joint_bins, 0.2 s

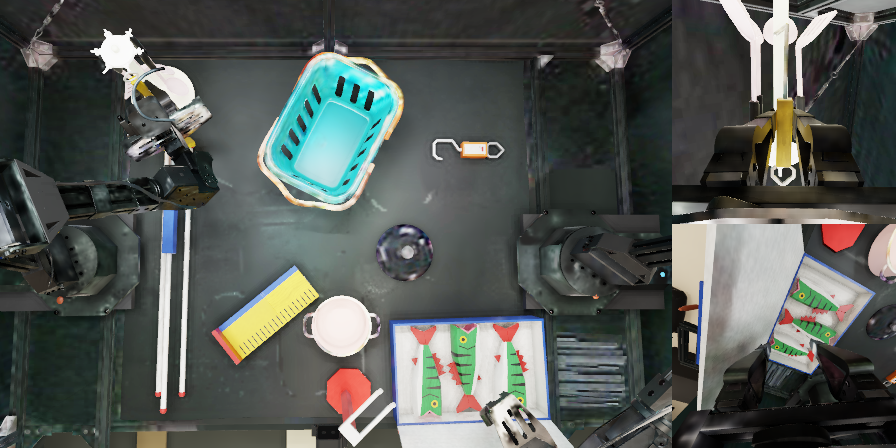R joints 53 -8 23 -1 68 22, -261 -266 181, -10 8 -99, 86 51 -5, 60. L joints 23 14 46 79 86 -149, 295 323 143, 84 52 -15, -53 85 0, 9. Camera -1 3 888, 9 -1 -100, 0 -100 1

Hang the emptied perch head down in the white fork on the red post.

125 128 129 129 127 153 255 120 129 127 121 132 128 16
